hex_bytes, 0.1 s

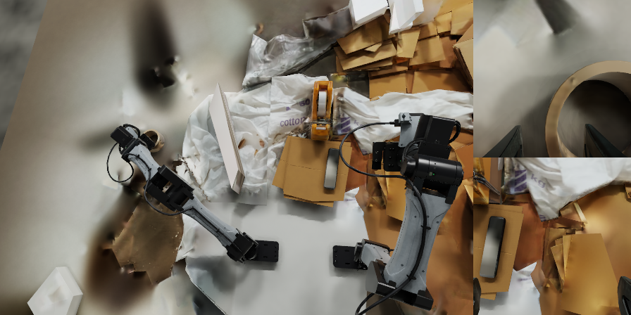R 238 790 244, 3 89 46, 100 0 -7, 98. L -659 1075 430, -37 85 38, 73 0 68, 44. Camera 1122, -22 93 30, 97 23 0

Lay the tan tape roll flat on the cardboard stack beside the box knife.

8008008008008008000007FC80583F8008008008D4
